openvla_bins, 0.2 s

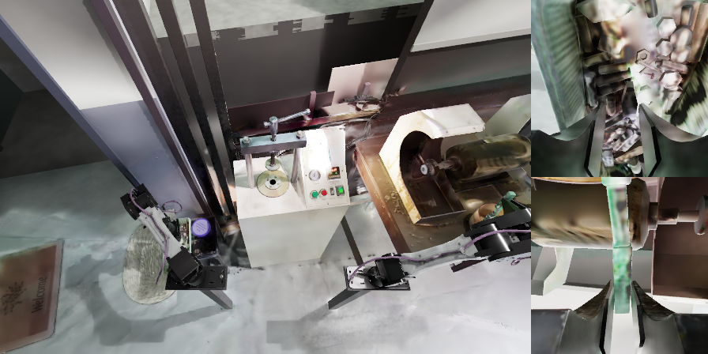R 821 88 891, 2 -43 90, -100 -1 1, 17. L -463 322 1354, -2 38 92, 97 -21 11, 34. Camera 959, -2 -53 -84

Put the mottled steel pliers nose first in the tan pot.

126 135 139 127 125 129 0 130 131 129 126 130 128 99
